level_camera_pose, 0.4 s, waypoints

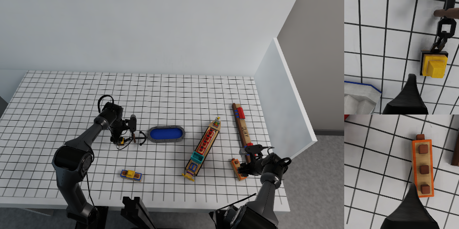R 342 883 293, -10 96 28, 98 4 20, 55. L -245 909 460, -7 100 0, 7 0 -100, 62. Camera 988, 1 84 54, 100 -2 0
R586721323490596528598504520055 L439727365493600500507500400062

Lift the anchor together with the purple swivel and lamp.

R586729318492597524595501530055
